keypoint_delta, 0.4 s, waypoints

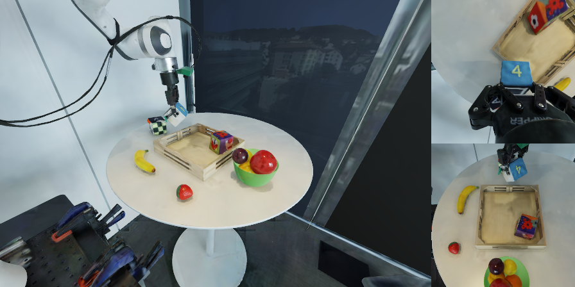R -181 243 750, 11 99 0, 1 -1 -100, 68. Camera 397, 1 49 87, 100 -3 0

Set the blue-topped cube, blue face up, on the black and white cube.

R395502500584463498611463584
